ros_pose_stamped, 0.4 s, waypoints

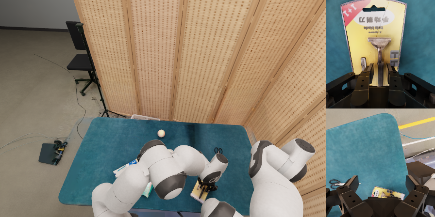R 257 -495 304, 0 0 -100, -98 20 0, 85. L 255 -240 28, -19 10 -98, -47 -88 0, 24. Camera -118 37 1154, 69 4 -73, 10 -99 4
right_pose: {position: {x: 0.2570, y: -0.4947, z: 0.3039}, orientation: {x: 0.633, y: -0.774, z: 0.001, w: 0.000}}
right_gripper: {position: 0.0850}
left_pose: {position: {x: 0.2549, y: -0.2396, z: 0.0278}, orientation: {x: -0.965, y: 0.241, z: 0.103, w: 0.025}}
left_gripper: {position: 0.0237}

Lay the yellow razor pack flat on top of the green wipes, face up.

right_pose: {position: {x: 0.2568, y: -0.4947, z: 0.3038}, orientation: {x: 0.632, y: -0.775, z: 0.001, w: 0.000}}
right_gripper: {position: 0.0847}
left_pose: {position: {x: 0.2549, y: -0.2405, z: 0.0297}, orientation: {x: -0.965, y: 0.241, z: 0.103, w: 0.025}}
left_gripper: {position: 0.0120}
